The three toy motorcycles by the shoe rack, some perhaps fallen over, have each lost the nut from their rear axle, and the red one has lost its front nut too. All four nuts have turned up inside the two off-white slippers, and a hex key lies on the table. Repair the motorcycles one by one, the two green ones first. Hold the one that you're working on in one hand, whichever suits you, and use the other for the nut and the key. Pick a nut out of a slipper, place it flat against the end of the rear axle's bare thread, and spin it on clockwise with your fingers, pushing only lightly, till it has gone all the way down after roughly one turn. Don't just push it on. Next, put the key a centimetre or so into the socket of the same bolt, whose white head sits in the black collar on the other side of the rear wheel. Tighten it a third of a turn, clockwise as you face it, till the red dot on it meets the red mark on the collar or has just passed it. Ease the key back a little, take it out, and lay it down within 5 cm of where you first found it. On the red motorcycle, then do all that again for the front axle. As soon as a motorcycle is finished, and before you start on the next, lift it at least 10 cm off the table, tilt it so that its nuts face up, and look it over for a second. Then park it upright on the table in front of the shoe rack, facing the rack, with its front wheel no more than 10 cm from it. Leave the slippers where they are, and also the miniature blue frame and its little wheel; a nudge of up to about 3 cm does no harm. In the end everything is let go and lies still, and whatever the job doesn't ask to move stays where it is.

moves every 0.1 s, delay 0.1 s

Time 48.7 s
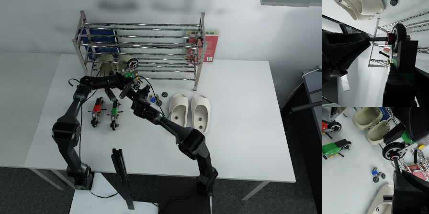C559 R471777436489562578561442554008 L460767449583535544448521583023

R500500498486504522493
R500500498486504522493
R500500498486504521493
R500500498486504521493
R500500498487504521493
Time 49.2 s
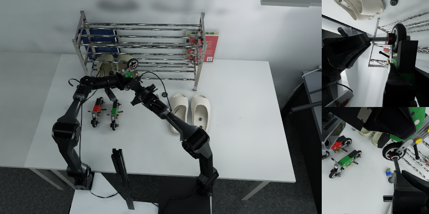C559 R471777436474570567578474557008 L460767449583535544448521583023

R500500498487504522493
R500500498487505522493
R500500497487505522493
R499501497487504522493
R500501498487504522493
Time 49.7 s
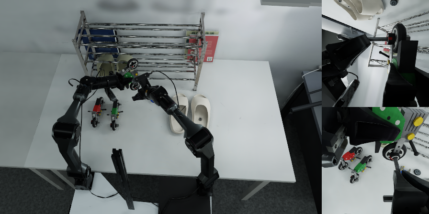C559 R471777436458572556585509553008 L460767449583535544448521583023

R500501498487504522493
R500500497487504521493
R500500497487504521493
R500501497487504521493
R500501497487504522493
